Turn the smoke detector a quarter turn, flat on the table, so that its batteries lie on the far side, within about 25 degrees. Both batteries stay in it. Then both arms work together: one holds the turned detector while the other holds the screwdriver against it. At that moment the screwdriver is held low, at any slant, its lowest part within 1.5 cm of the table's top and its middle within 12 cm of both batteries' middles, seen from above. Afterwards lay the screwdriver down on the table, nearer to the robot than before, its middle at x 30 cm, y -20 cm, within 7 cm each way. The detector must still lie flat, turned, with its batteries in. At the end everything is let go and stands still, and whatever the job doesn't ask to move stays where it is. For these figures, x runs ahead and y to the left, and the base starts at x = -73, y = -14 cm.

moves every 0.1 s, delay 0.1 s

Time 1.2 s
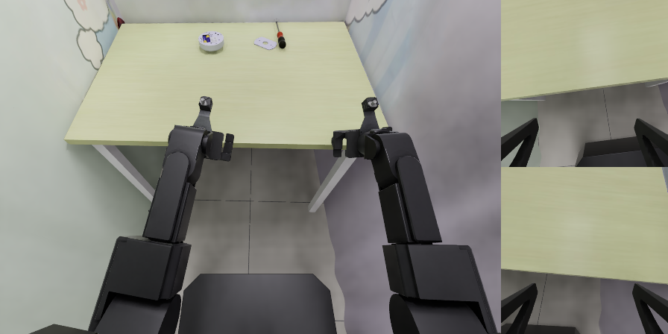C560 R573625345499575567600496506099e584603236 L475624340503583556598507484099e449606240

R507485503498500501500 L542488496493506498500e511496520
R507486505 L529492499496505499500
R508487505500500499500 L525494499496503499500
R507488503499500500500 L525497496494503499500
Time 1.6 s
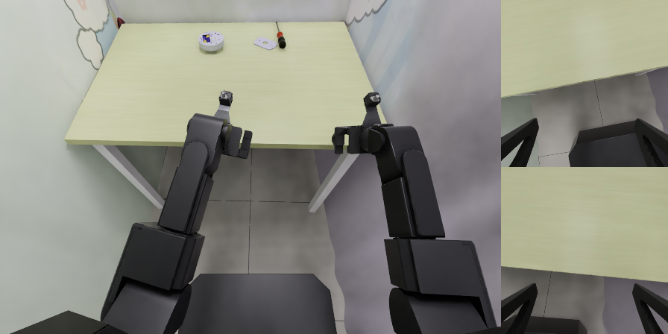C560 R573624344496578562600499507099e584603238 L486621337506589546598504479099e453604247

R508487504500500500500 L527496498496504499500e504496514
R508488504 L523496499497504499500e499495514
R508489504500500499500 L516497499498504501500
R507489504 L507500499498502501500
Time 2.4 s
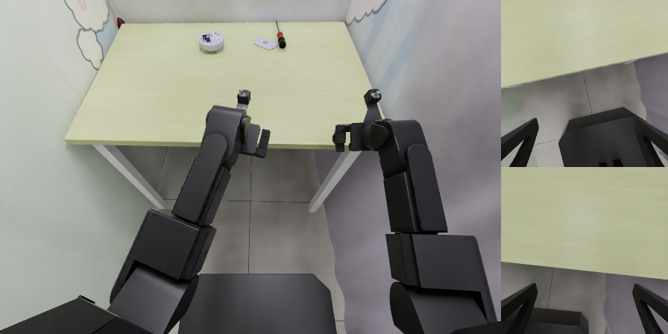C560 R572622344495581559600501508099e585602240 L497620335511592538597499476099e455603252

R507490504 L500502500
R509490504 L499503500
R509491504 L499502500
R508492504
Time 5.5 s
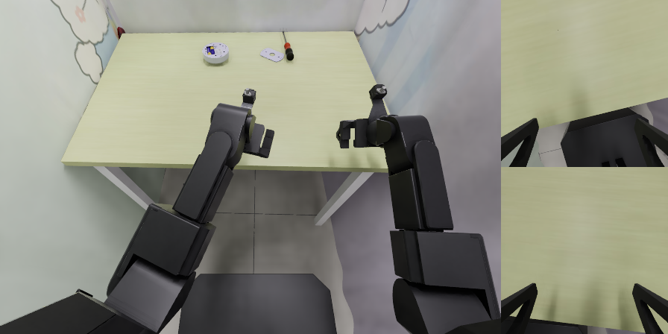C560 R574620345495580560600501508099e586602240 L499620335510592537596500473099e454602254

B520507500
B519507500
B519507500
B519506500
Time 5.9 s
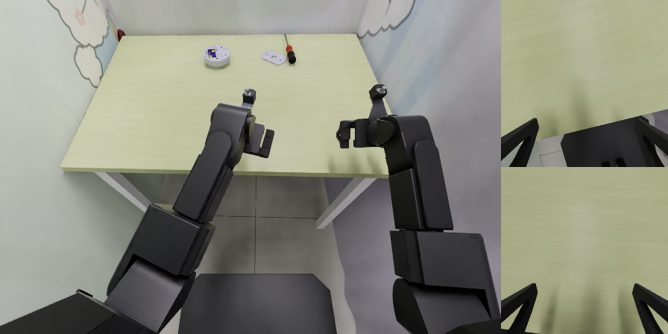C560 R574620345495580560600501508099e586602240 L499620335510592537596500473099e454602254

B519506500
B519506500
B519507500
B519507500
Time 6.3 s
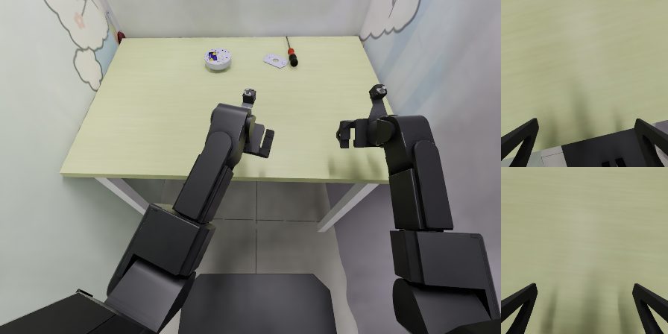C560 R574620345495580560600501508099e586602240 L499620335510592537596500473099e454602254

B520507500
B520507500
B520506500
B520506500
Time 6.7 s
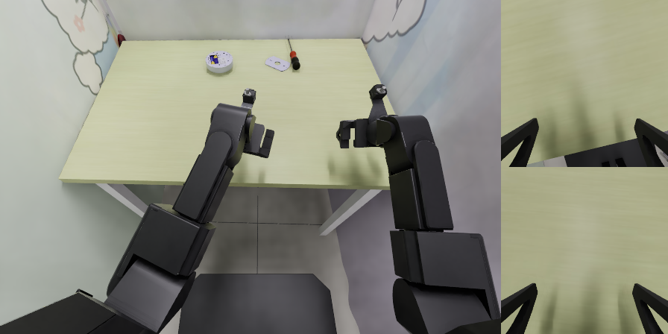C560 R574620345495580560600501508099e586602240 L499620335510592537596500473099e454602254

B519506500
B519507500
B519507500
B519507500
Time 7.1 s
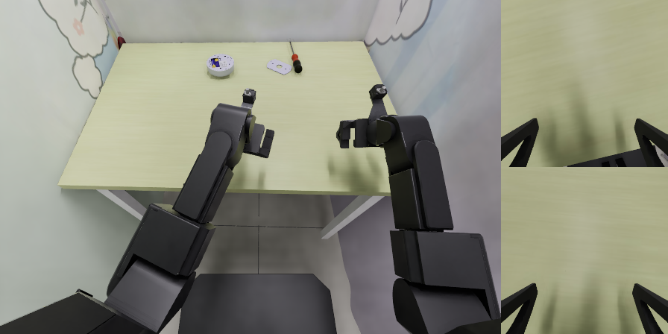C560 R574620345495580560600501508099e586602241 L499620335510592537596500473099e454602254

B519507500
B519506500
B519506500
B519506500
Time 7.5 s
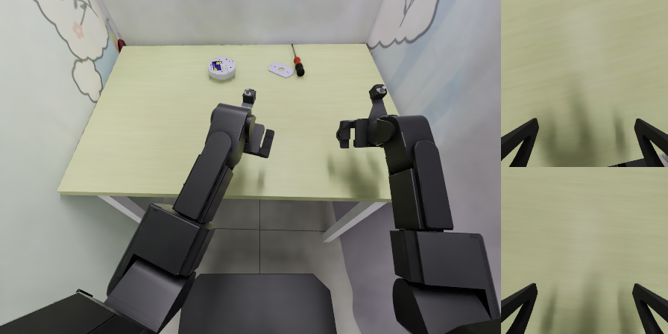C560 R574620345495580560600501508099e586602240 L499620335510592537596500473099e454602254

B520506500
B520507500
B520507500
B520507501
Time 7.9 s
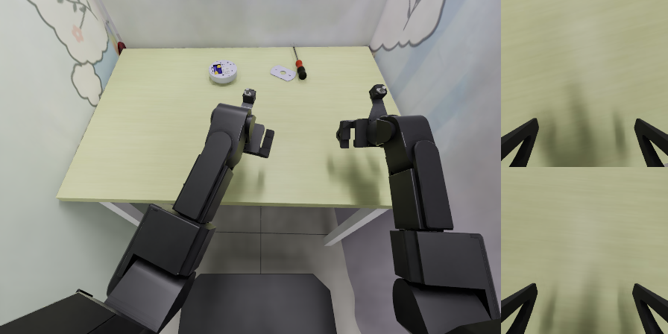C560 R574620345495580560600501508099e586602240 L499620335510592537596500473099e454602254

B519507500
B519507500
B519506500
B519506500
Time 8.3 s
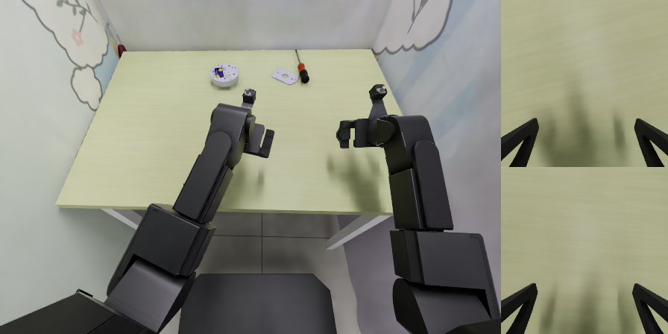C560 R574620345495580560600501508099e586602240 L499620335510592537596500473099e454602254

B519506500
B519506500
B519507500
B519507500
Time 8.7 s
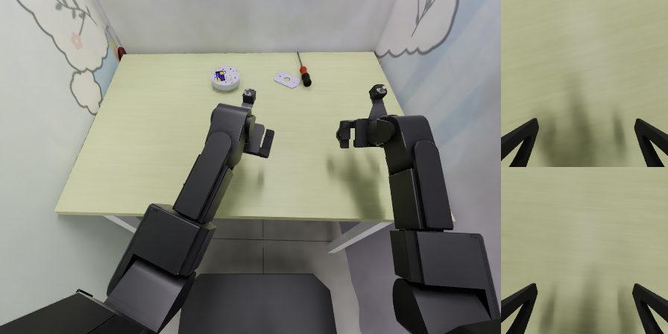C560 R574620345495580560600501508099e586602240 L499620335510592537596500473099e454602254

B520507500
B520507500
B520506500
B519506500
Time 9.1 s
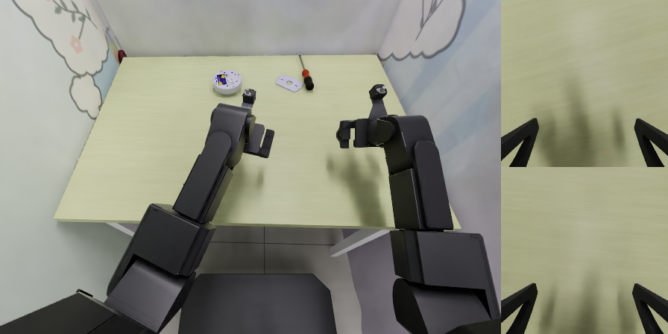C560 R574620345495580560600501508099e586602240 L499620335510592537596500473099e454602254

B519506500
B519507500
B519507500
B519507500
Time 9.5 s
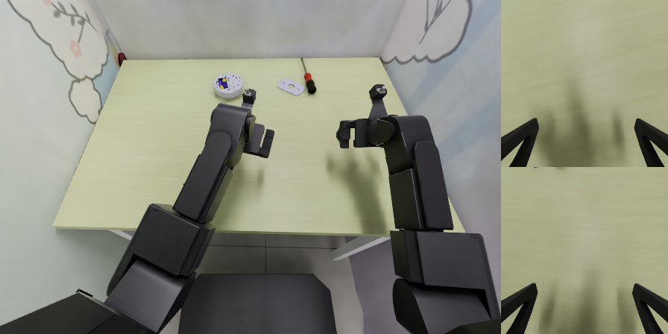C560 R574620345495580560600501508099e586602240 L499620335510592537596500473099e454602254

B519507500
B519506500
B520506500
B520506500
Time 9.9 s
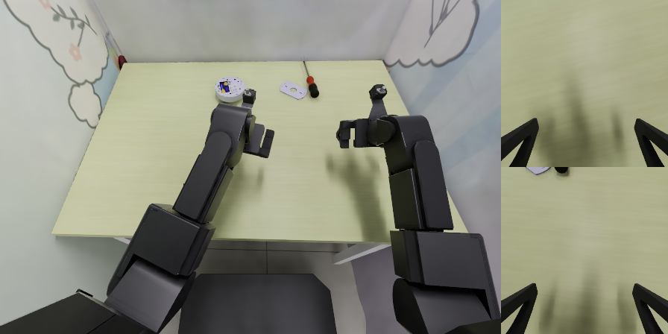C560 R574620345495580560600501508099e586602240 L499620335510592537596500473099e454602254

B520507500
B520507500
B519507500
B519507500
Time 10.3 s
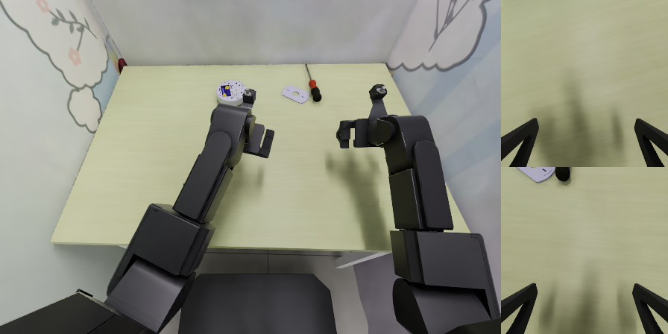C560 R574620345495580560600501508099e586602240 L499620335510592537596500473099e454602254

B519506500
B519506500
B519506500
B519507500
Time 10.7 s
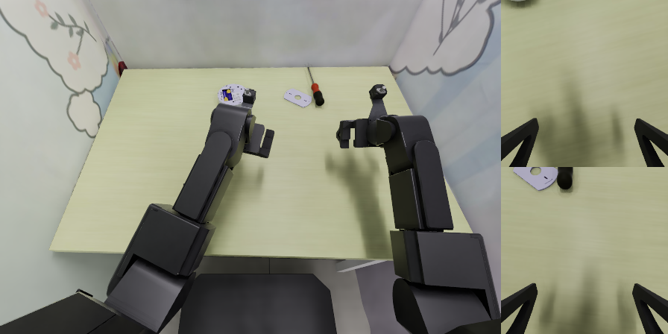C560 R574620345495580560600501508099e586602240 L499620335510592537596500473099e454602254

B519507500
B519507500
B520507500
B520506500
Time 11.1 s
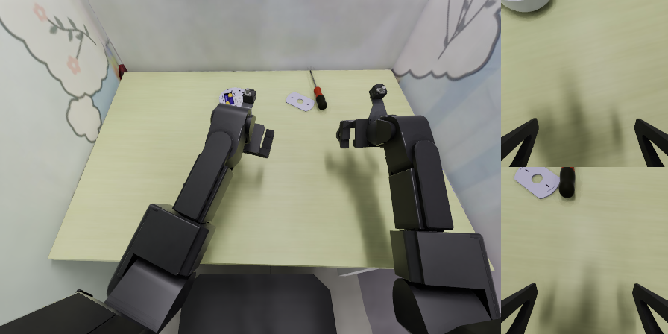C560 R574620345495580560600501508099e586602240 L499620335510592537596500473099e454602254

B520506500
B519506500
B519507500
B519507500
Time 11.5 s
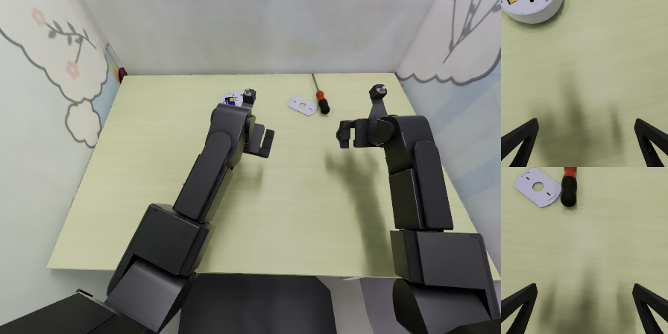C560 R574620345495580560600501508099e586602240 L499620335510592537596500473099e454602254

B519507500
B519507500
B519506500
B519506500
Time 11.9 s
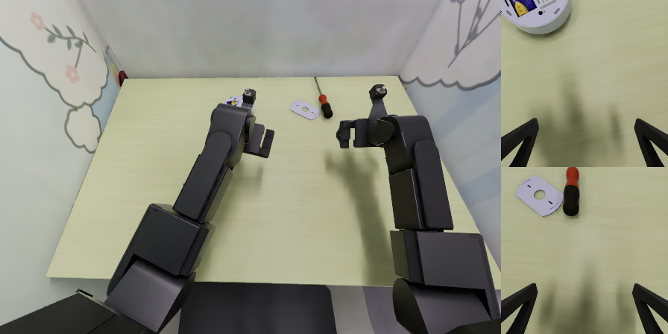C560 R574620345495580560600501508099e586602240 L499620335510592537596500473099e454602254

B520506500
B520506500
B520507500
B520507500
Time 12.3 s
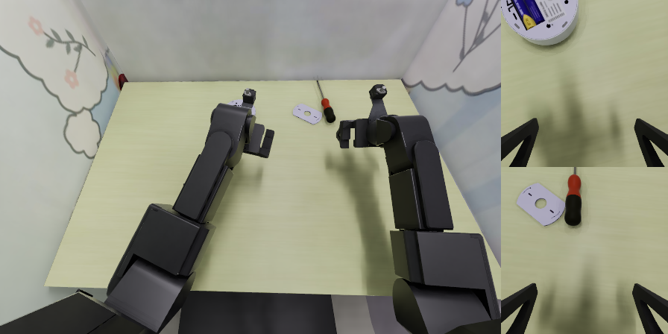C560 R574620345495580560600501508099e586602240 L499620335510592537596500473099e454602254

B519507500
B519507500
B519507500
B519506500
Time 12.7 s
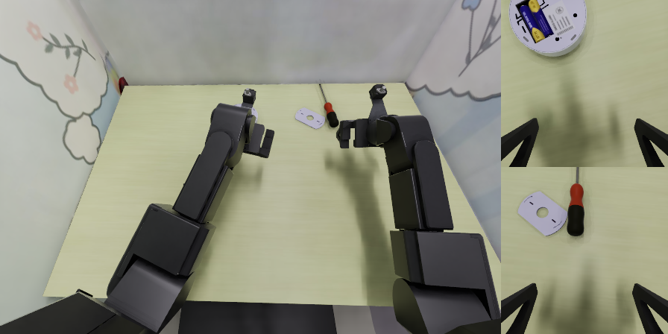C560 R574620345495580560600501508099e586602240 L499620335510592537596500473099e454602254

B519506500
B519506500
B519506500
B519507500
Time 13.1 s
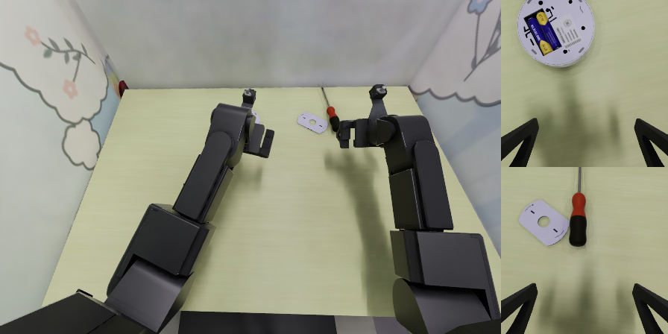C560 R574620345495580560600501508099e586602240 L499620335510592537596500473099e454602254

B520507500
B520507500
B520507500
B520507500
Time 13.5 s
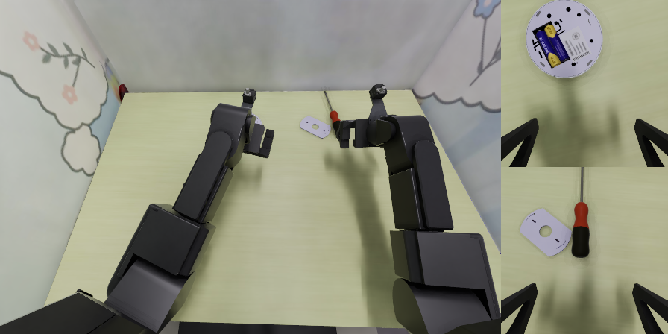C560 R574620345495580560600501508099e586602240 L499620335510592537596500473099e454602254

B519506500
B519506500
B519506500
B519507500
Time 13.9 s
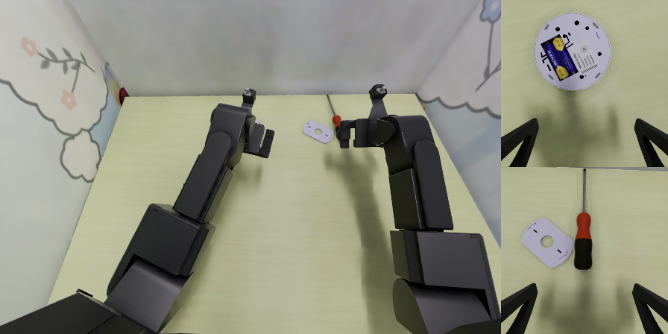C560 R574620345495580560600501508099e586602240 L499620335510592537596500473099e454602254

B519507500
B519507500
B519507500
B515505500
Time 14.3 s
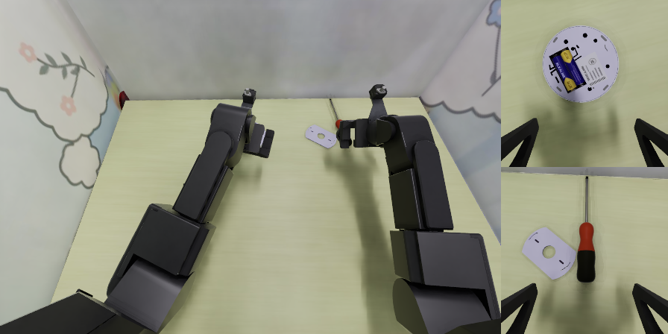C560 R574620345495580560600501508099e586602240 L499620335510592537596500473099e454602254

B510503500
B505502500
hold
hold
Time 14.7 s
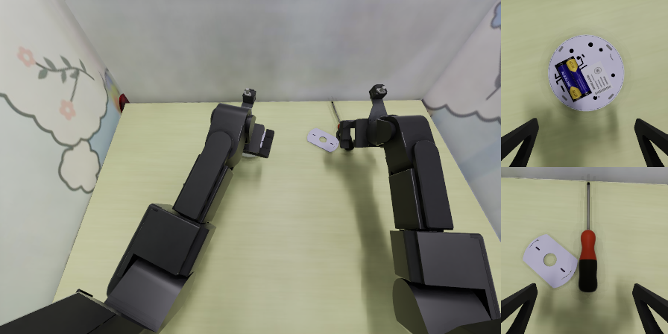C560 R574620345495580560600501508099e586602241 L499620335510592537596500473099e454602254

hold
R501508505495501499460 L502510502499496500500
R502516509490501499460 L504520503499491500500
R503522512491501499468 L508528502498489500500
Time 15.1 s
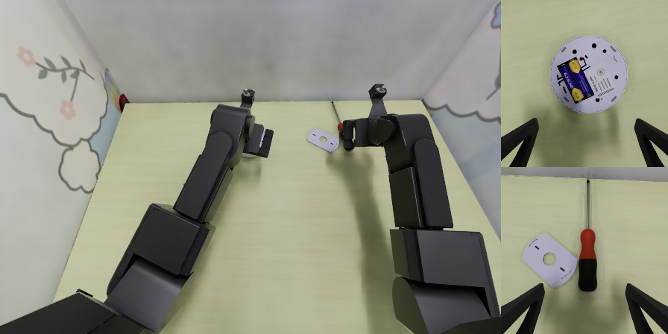C560 R575620346495582557600501507074e586602242 L497622337508592538597501477099e455602254

R502525507493501499489 L516525500498491498500e514500501
R502527501494500499500 L514523497497492498500e509499502
R502518500496500499500 L510515496498498500500
R501512501 L508511500499499500500
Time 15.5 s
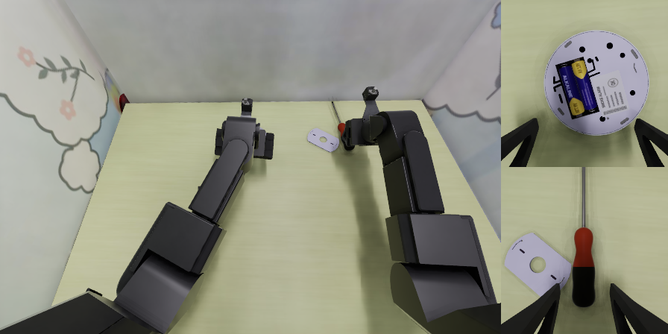C560 R576627348496586550600501506051e586600247 L499630338503592538600501491099e458602255

R500511502 L509508504499498499500
R500513501 L510508503e501495511
R500513500 L512503506500499498500e499494514
R500512500 L508500508
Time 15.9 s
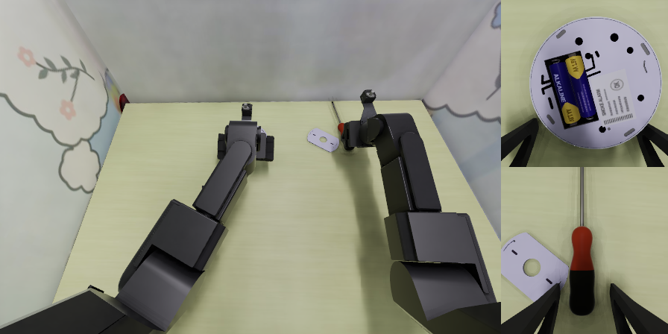C560 R576631349497586550600500506051e586600247 L502633340503593538600499494099e459601256

R500511500 L500503507
R500511500 L499504506
R499510500 L499502507
R499508500 L500500505e494495511
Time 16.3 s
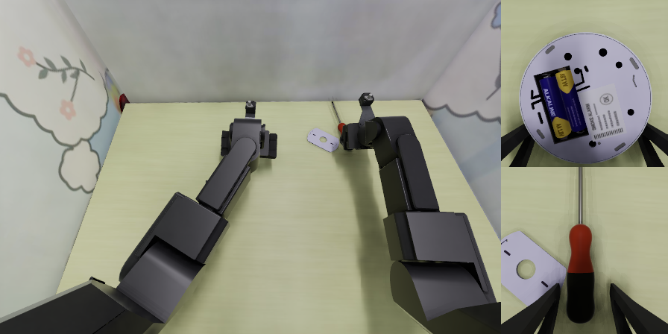C560 R576633350497586550600500506051e586600247 L502635342502593538600500494099e458600259

R499505500 L501500502e494496509
R499504500 L498499502
R499503500
R499504500
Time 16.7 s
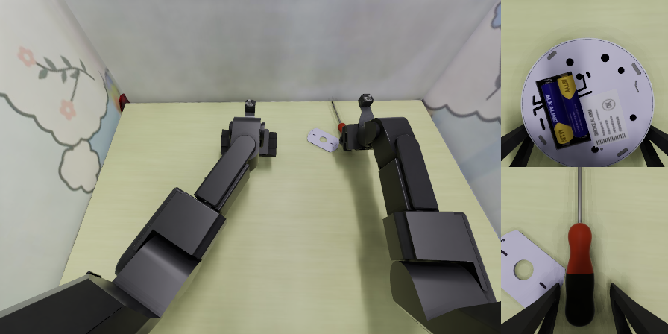C560 R577634350497587550600500506051e586600247 L502635342503593537600500494099e457599261

R499504500
R499503499
hold
hold
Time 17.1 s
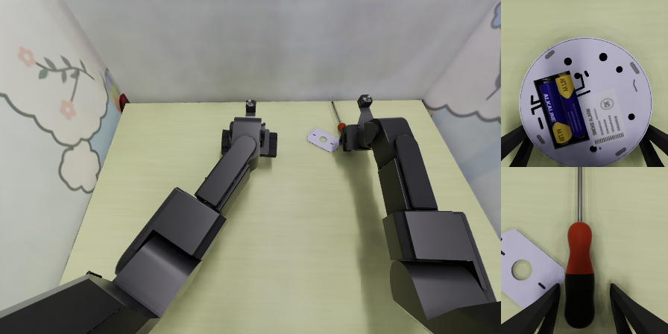C560 R577634350497587549600500506051e586600248 L502635342503593537600500494099e457599261

hold
R496501499
R494501499
R494501499500500501460 L500500500500500500483
R497501499500500501460 L500500500500500500483e497498504
R500500499500500501463 L500500500500500500488e497498504
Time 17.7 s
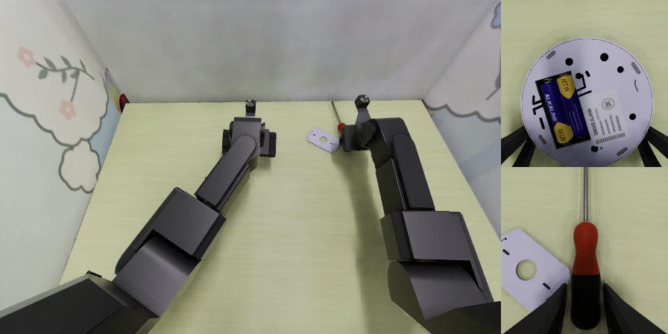C560 R575635350497587549600500506033e585600248 L502635342503593537600499494095e457599261

R500500499500500501472 L500500500500501501488
R501500499500500500472 L500500500500500500488
R501500499500500500472
R499493497 L500500500500504500490
R497486495 L499500500500508500490
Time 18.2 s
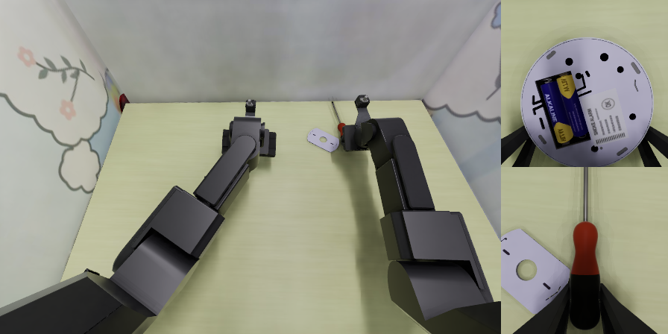C560 R575634349497587549600500507029e585600248 L502635343503593537600500491095e454598262

R490476494 L495500500500513500490
R484469492 L493500500500517500490
R480477493503495501490 L492500501500517501490e470491509
R481488493503489501490 L492500502500517501490e472490511
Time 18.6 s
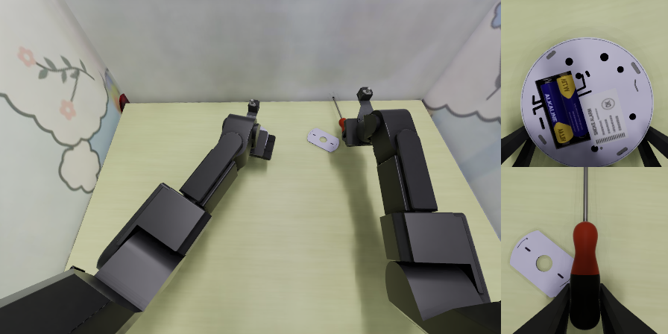C560 R571625348496587550600500508029e584600248 L501635343513593535595498469095e447596264

R488497492500487501490 L491500502501518502490
R492499493500487499490 L492500502501517501490
R499499495501487498490 L493500503500517501490
R497499495501487499490 L493499505500517501490
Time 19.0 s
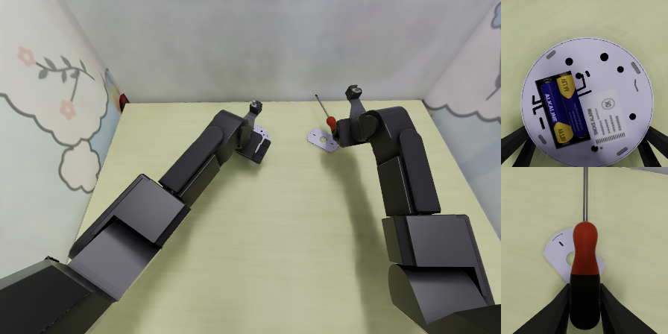C560 R564624346485586549597502525029e586600247 L500635343520593532585499447094e439593267

R494501495501487499490 L493500505500517501490
R492502496500486499490e520491503 L492500505500517501490
R493503496500487499490e520490505 L493500506500517500490
R496503498500487498490 L493500507500517500490
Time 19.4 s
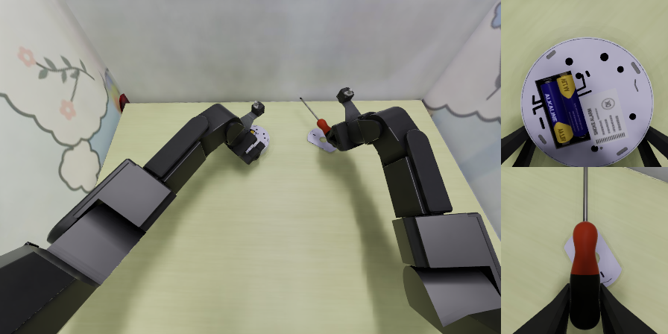C560 R559624344475585546590502544029e591598247 L499635344528593525567499426094e433588273

R494500501501487499490 L493500507500516501490
R493499503502487499490 L493500507500516501490
R494501501501487499490 L494500506500517501490
R496502500500487499490 L493500507500516501490
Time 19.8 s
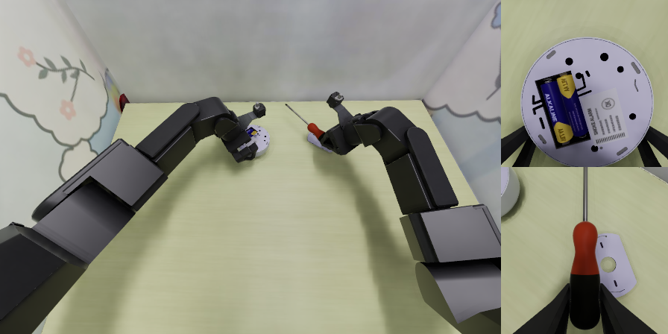C560 R554625343465585541577501563029e596595250 L498635345535592516542500409094e430580281

R494503500500488500490 L494500508500516501490
R492503501501489500490 L494500508500516501490
R483509497500494499490 L495499508500516501490
R477513495 L496500508500516502490
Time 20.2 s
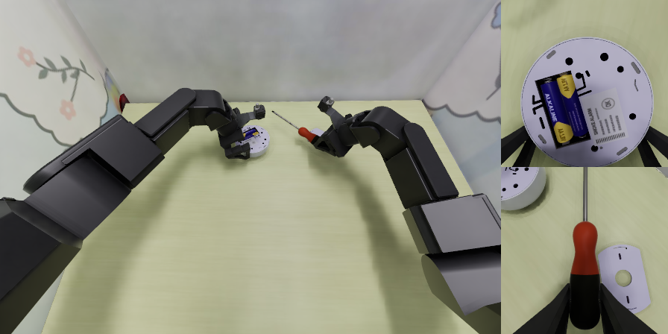C560 R550627342460584536568501574029e598593253 L497635346539592507520500402094e430573287

R481511495 L499500507500509502490
R475510489 L505499505500510501490
R481512485 L511500501500516499490
R485510485 L510499503499511500490
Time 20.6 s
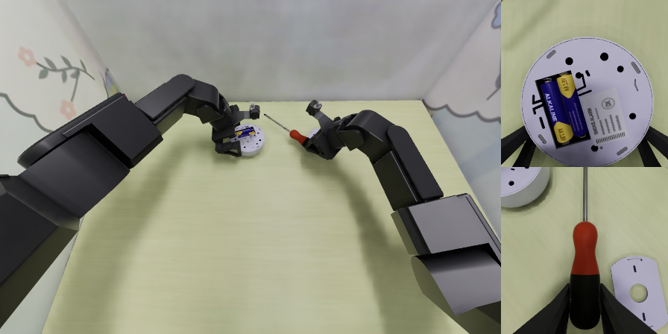C560 R544631341461585536568500573029e594595253 L494635349539592500498500400094e433564295

R484505487 L508499504499510501490
R487501490 L508500502500514500490
R487501490 L508499504500511501490
R487503488 L507499502500505501490
